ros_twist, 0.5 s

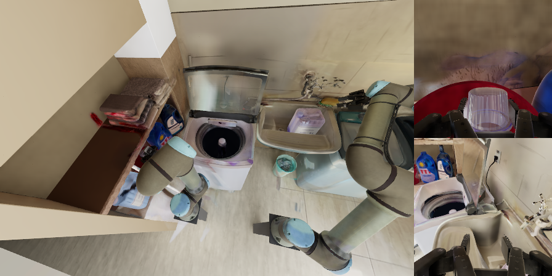R 695 -518 401, 25 79 -55, 95 -30 0, 49. L 267 669 193, 17 87 -45, 98 -19 0, 58. Camera -57 42 1073, 50 20 -84, 21 -97 -10

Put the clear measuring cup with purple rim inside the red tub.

right_twist: {linear: {x: 0.000, y: 0.000, z: 0.000}, angular: {x: 0.00, y: 0.00, z: 0.00}}
right_gripper: {position: 0.050}
left_twist: {linear: {x: -0.034, y: 0.034, z: -0.171}, angular: {x: -0.67, y: 0.12, z: 0.08}}
left_gripper: {position: 0.018}
